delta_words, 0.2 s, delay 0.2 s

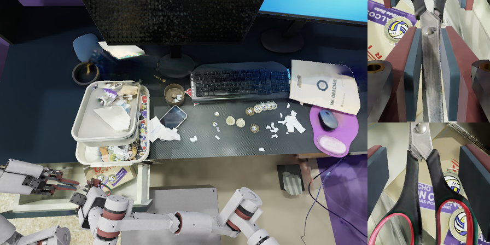R -324 667 -73, -56 80 22, 38 1 93, 43. L -370 661 -58, 64 73 -22, -33 1 -94, 11. Camera 704, 3 97 25, 100 -3 0

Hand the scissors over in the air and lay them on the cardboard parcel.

R right 9 up 18 near 3 tipaway 0 open 2 L right 0 tipaway 0 close 11
